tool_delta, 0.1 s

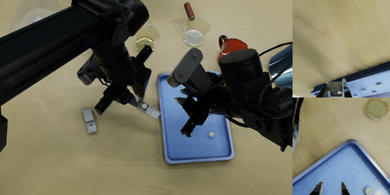R 102 657 288, -56 73 39, 58 1 82, 20. L 9 663 277, 33 91 -24, 57 1 82, 18. Camera 711, 4 92 40, 100 -4 0

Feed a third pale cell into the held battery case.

R490510500501500499501 L500500500500500500485
